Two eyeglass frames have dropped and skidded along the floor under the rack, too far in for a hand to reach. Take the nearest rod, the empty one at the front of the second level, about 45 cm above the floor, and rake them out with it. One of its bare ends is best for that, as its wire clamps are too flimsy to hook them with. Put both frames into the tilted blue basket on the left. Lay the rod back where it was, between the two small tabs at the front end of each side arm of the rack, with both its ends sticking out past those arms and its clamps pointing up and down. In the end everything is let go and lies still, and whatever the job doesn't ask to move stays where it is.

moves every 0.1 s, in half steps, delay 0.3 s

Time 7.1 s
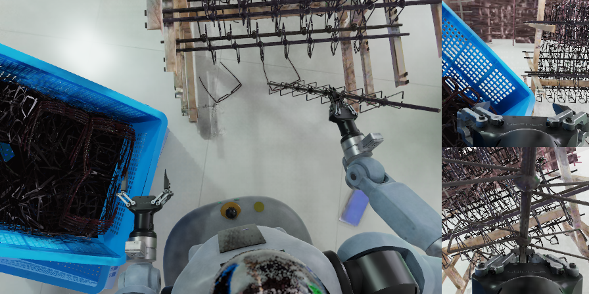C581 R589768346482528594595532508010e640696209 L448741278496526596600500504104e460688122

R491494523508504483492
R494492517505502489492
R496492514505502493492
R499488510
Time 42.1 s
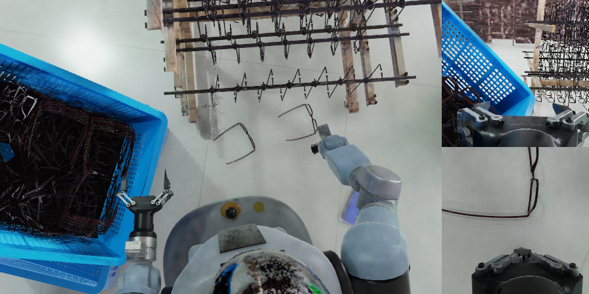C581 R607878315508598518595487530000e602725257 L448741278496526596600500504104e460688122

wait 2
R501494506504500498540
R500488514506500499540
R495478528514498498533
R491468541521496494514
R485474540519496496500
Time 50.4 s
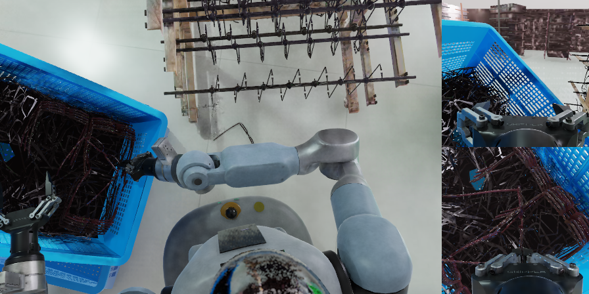C581 R422756281419557510545551573005e574717282 L391690270477523595597500523104e449673118

R494506501502500500525
R498504502500500500525
R500502500500500500521
R500500500500500500506
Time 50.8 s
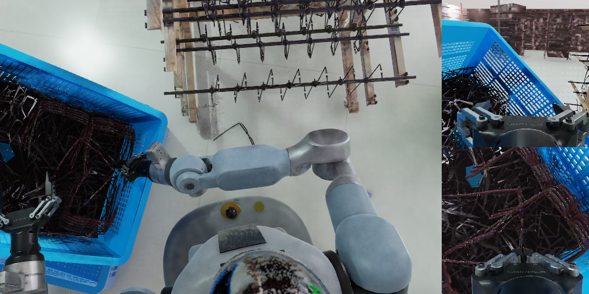C581 R419760281419557514546547575006e570717282 L391690270477523595597500523104e449673118

R500500500
hold
hold
hold
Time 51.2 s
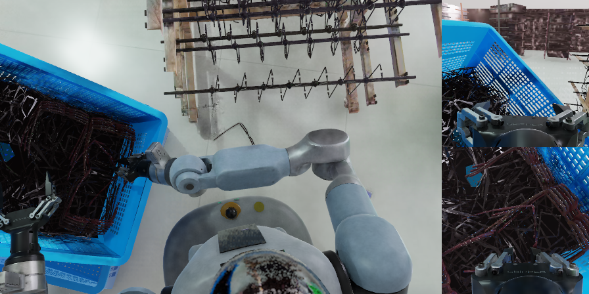C581 R419760281419557514546547576028e570717282 L391690270477523595597500523104e449673118

hold
hold
hold
hold
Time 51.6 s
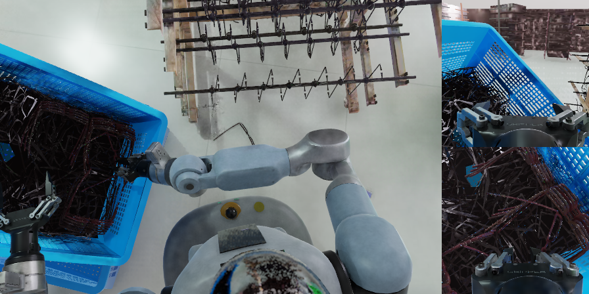C581 R419760281419557514546547576028e570717282 L391690270477523595597500523104e449673118

R510490499
R522482499
R545458493
R564438490
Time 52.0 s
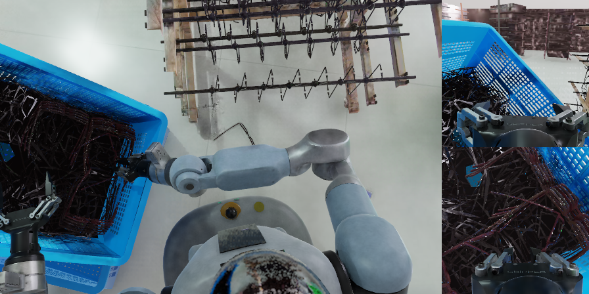C581 R419760281419557514546547576028e571717282 L391690270477523595597500523104e449673118

R574424485500498500500
R581422484500496500500
R592428489500488496500
R603438494501484492500
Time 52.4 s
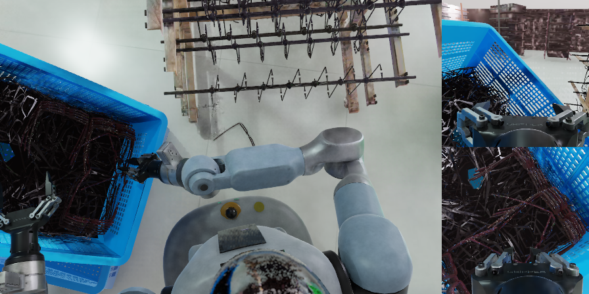C581 R429753280420558514547547575028e580715283 L391690270477523595597500523104e449673118

R614448506501480488500
R622460505500476486500
R617488516500482484500
R611514518500490484500e585416494
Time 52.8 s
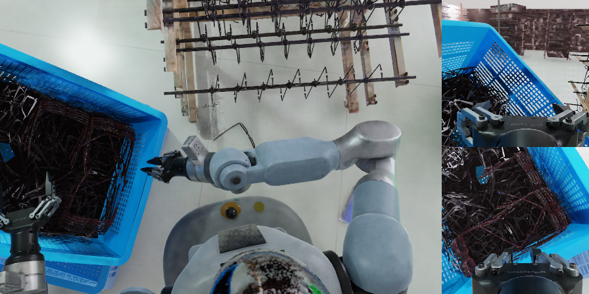C581 R449742278422563506542545578028e597706285 L391690270477523595597500523104e449673118

R599550514498500484500e570434484
R595578518500508482500
R589596513498514482500
R589604513496516481500
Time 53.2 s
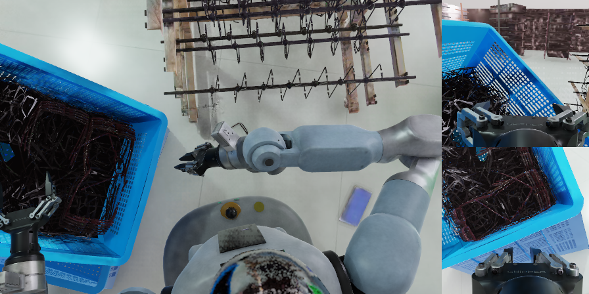C581 R472743281430571497539542582028e616691284 L391690270477523595597500523104e449673118

R589608515494516481500e531482476
R589610517494518481500e526484481
R590608521498518482500
R590608519498518482500
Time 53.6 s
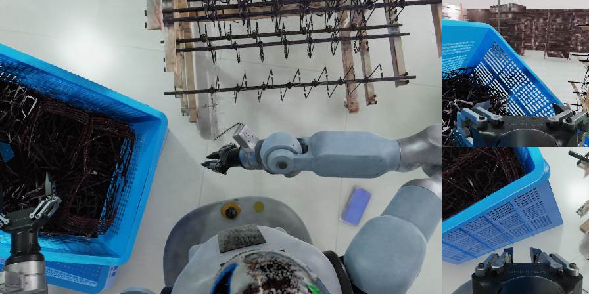C581 R490761284439579502551537577028e626686277 L391690270477523595597500523104e449673118

R588612519496518481500
R586612523496516481500
R583612530497516477514
R580612536499516476514
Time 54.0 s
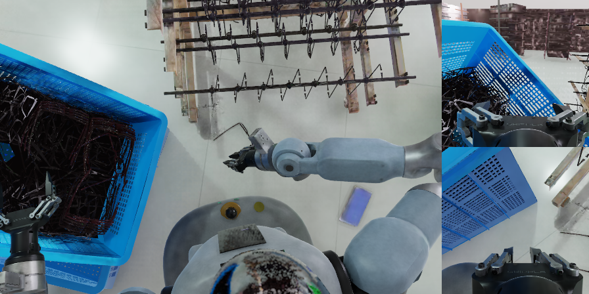C581 R507782288449586508564531570028e630685273 L391690270477523595597500523104e449673118

R567610546499516476511
R566612552499514474500
R557612563501514472500
R557614565502514470500
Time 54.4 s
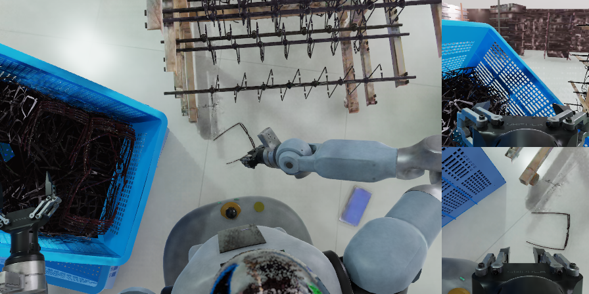C581 R522804294464593511576522562040e627690273 L391690270477523595597500523104e449673118

R551616565502512470500
R550616567501512472500
R534614549500508480500
R522612535499504490500
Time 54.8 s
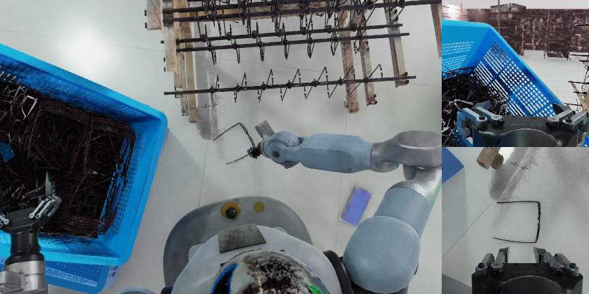C581 R532826306483597515584506555042e617699276 L391690270477523595597500523104e449673118

R514584518
R516554514
R511524509
R504508502
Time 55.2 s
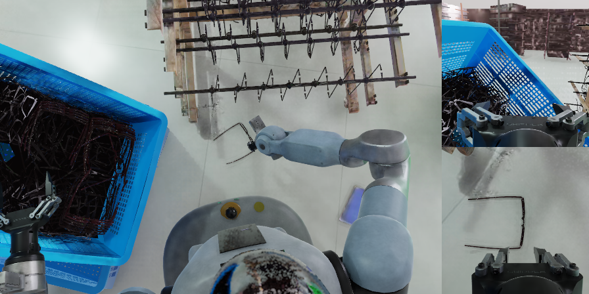C581 R536847314493599515586498552042e603709279 L391690270477523595597500523104e449673118

hold
hold
hold
R496512503502502500500
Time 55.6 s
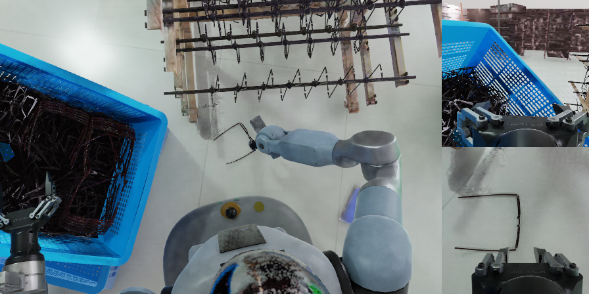C581 R538852315495599515586497551042e598712278 L391690270477523595597500523104e449673118

R493526507
R488554513504500500500
R487574523508500501500
R498580516
R509576511
R515568512
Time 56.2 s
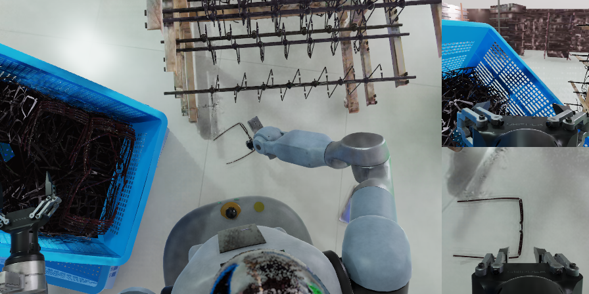C581 R534859318493598518586497551042e592716277 L391690270477523595597500523104e449673118

R515560508
R517542506
R517528506
R511512505502502498460
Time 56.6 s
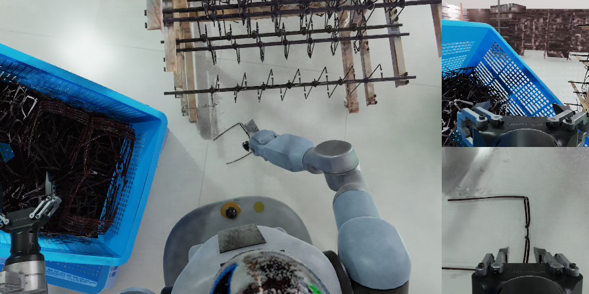C581 R532873319492598519586497551042e578723274 L391690270477523595597500523104e449673118

R506504501502502500460
R504500500500500500470
R502500500500500500489
hold
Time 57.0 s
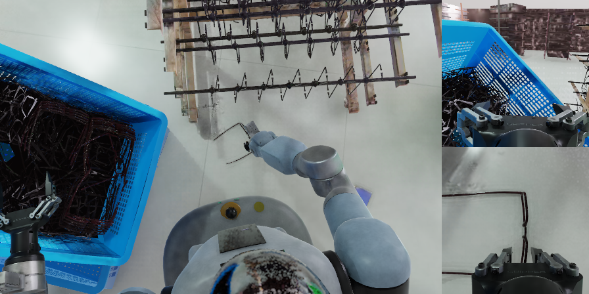C581 R534878320493598520586496550022e570726271 L391690270477523595597500523104e449673118

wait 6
R502484498
R502468498
R496428498
R482396498
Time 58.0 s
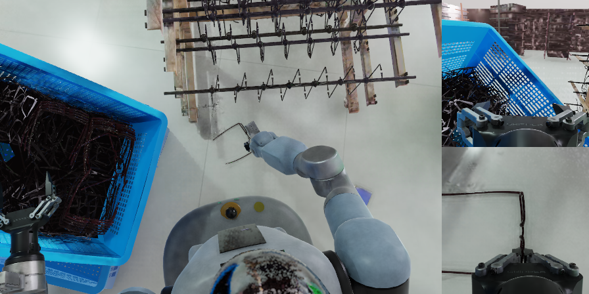C581 R534878320494598520586495550005e572725271 L391690270478523595597500523104e449673118

R469376488499496508497
R460372479497494512497
R454372460496490516497e601450496
R453372452498488520497e596450486
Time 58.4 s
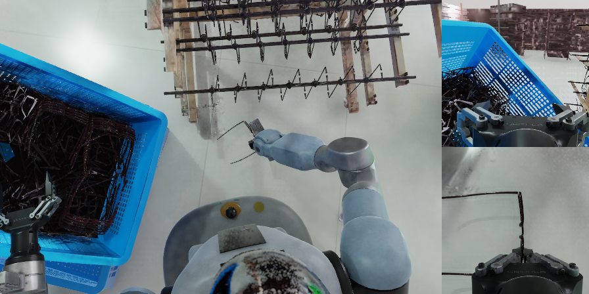C581 R539864319496598521587493549005e589718276 L391690270478523595597500523104e449673118

R450374433497486524497
R451374424497482524497
R448370431497482524497
R446370431497482524497
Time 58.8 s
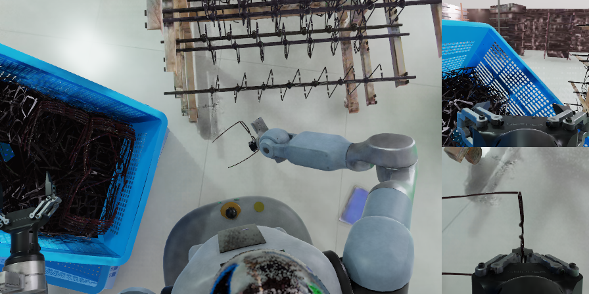C581 R534840312486597518584501555005e609707276 L391690270478523595597500523104e449673118

R441372438497482524497
R436374444499482524497
R429374455501482524497
R425376457499482522497
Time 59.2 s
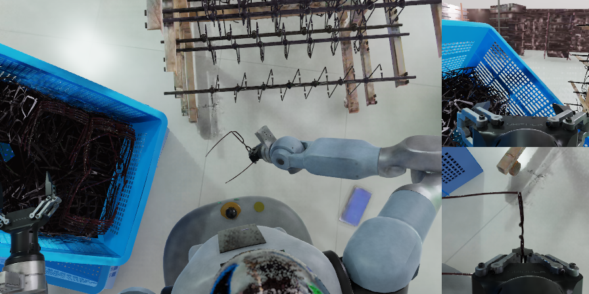C581 R526816298470594514576514564005e623696273 L391690270478523595597500523104e449673118

R418378466502482520497
R413378469502482520497
R409380473502482520497
R406380478504482521497
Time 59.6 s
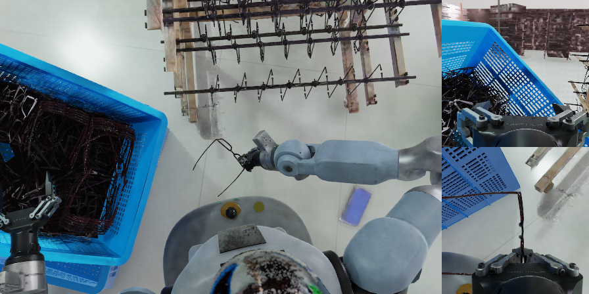C581 R513792289456589509565525572005e629688272 L391690270478523595597500523104e449673118

R404380478503480523497
R406380478504480521497e468478546
R408382479504482521497e461474556
R406380478506482521497
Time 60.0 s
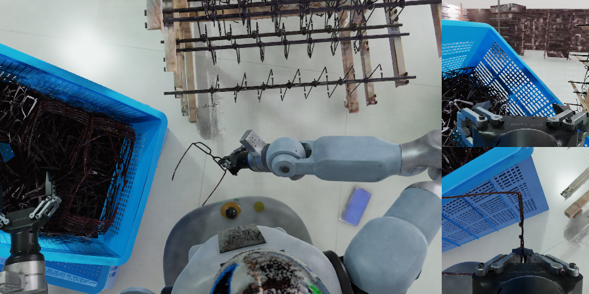C581 R496770284444582504552531580005e627686276 L391690270478523595597500523104e449673118

R404398478504486519497
R397410481504488517497
R387444486502496516497e408508559
R375468497502504514497e393516555
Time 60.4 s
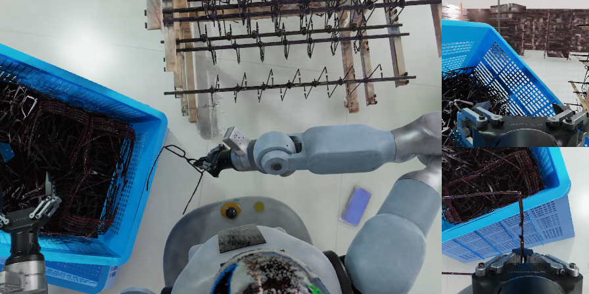C581 R478748280433574498537536586005e618683286 L391690270478523595597500523104e449673118

R375504499503508510497
R371520502501512510497
R389546503499510506497
R403556504500508504497
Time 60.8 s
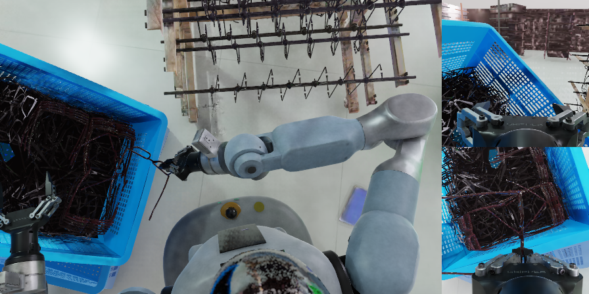C581 R454738277425566500533537587005e600687295 L391690270478523595597500523104e449673118

R423572507
R431580506
R441580507
R443574507
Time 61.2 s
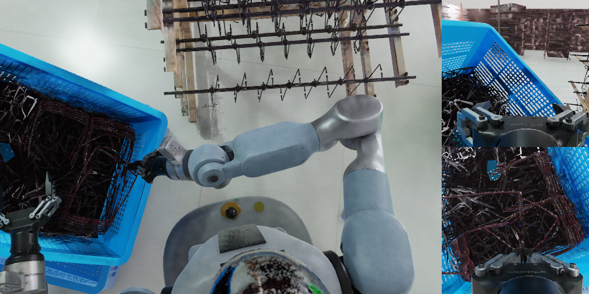C581 R432746278422563505536538585005e579697297 L391690270478523595597500523104e449673118

R455556507e458532479
R465542506e468528478
R475524505
R482514502
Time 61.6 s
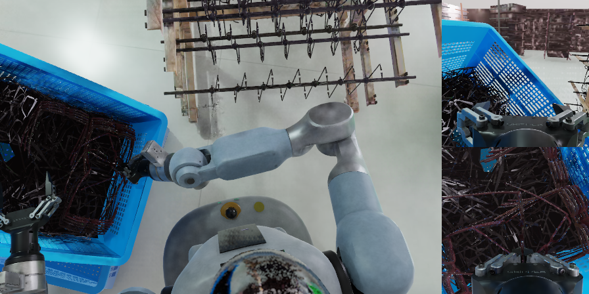C581 R421760278422563505536538585005e568703295 L391690270478523595597500523104e449673118

R492506503500500500525
R496500500498500502525
R498498498498500502520
R498500500500500500506
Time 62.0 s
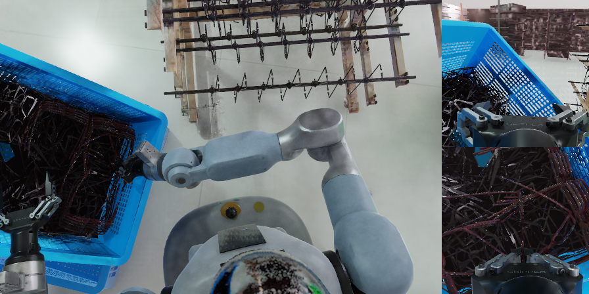C581 R416765279423563505537538585006e564707292 L391690270478523595597500523104e449673118

hold
hold
hold
hold
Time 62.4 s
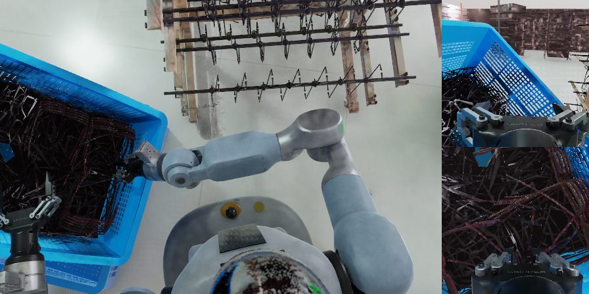C581 R416765279423563505537539585028e563707292 L391690270478523595597500523104e449673118

hold
hold
hold
hold
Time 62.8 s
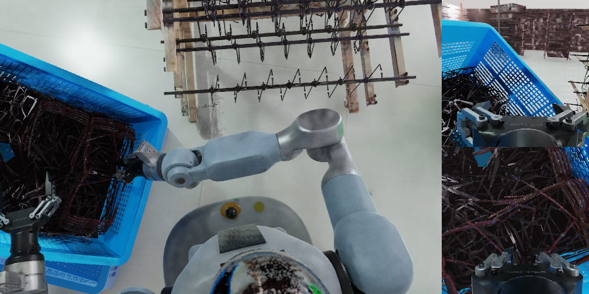C581 R416765279423563505537538585028e563707292 L391690270478523595597500523104e449673118

hold
hold
hold
R510488499
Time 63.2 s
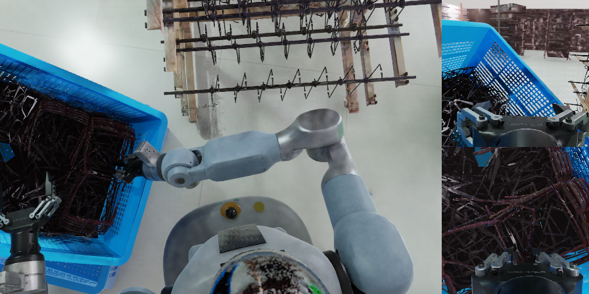C581 R416765279423563505537539585028e563707292 L391690270478523595597500523104e449673118

R520478498
R545454497
R561436495
R569422492
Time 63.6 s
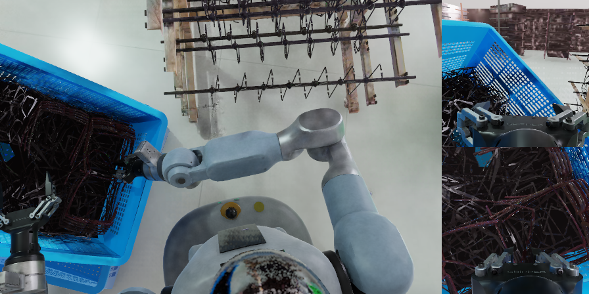C581 R417764279423563505537538585028e565706292 L391690270478523595597500523104e449673118

R570416488
R568420488
R562426489
R543448491
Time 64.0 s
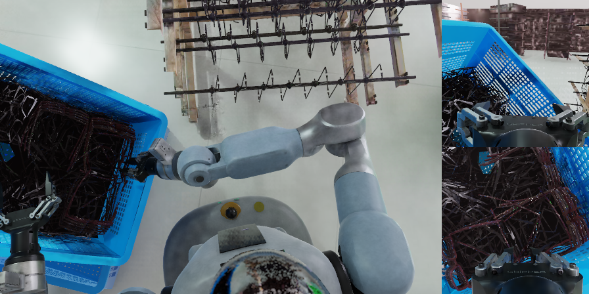C581 R429753279423564505538538584028e576702295 L391690270478523595597500523104e449673118

R529466493
R515484496
R506492499e505488505
Re501490506
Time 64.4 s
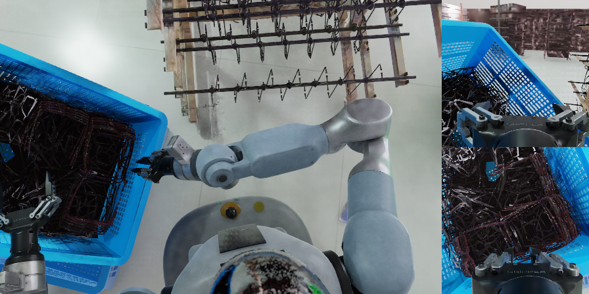C581 R440741278423563505537539585028e586697296 L391690270478523595597500523104e449673118

hold
hold
hold
hold
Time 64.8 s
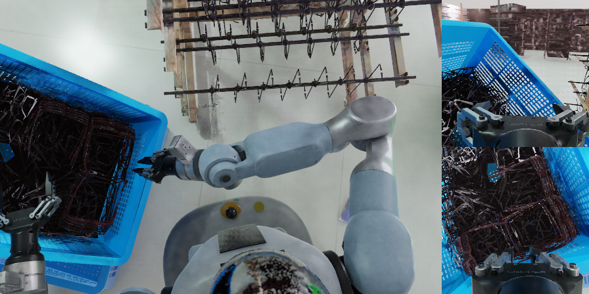C581 R441739278423563505537538585028e587695296 L391690270478523595597500523104e449673118

hold
hold
hold
hold
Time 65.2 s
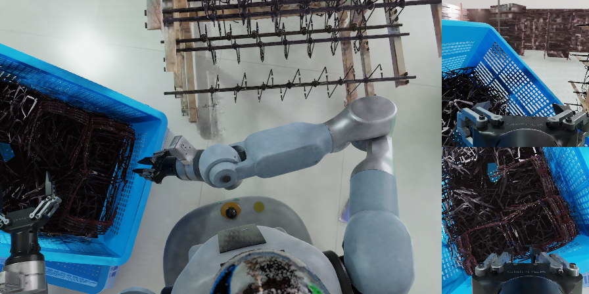C581 R441739277423563505537539585028e587695296 L391690270478523595597500523104e449673118

hold
hold
hold
hold
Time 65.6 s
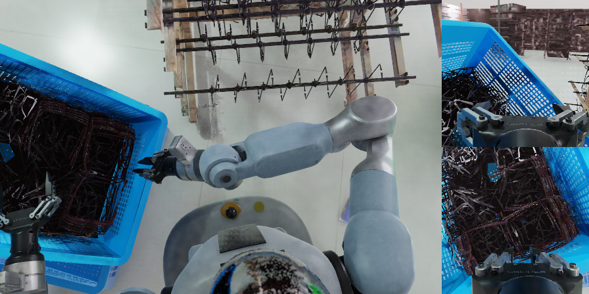C581 R441739277423563505537539585028e588695296 L391690270478523595597500523104e449673118

hold
hold
hold
hold
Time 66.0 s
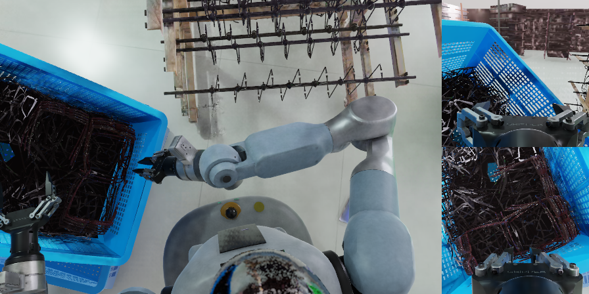C581 R441739277423563505537539585028e588695296 L391690270478523595597500523104e449673118

done
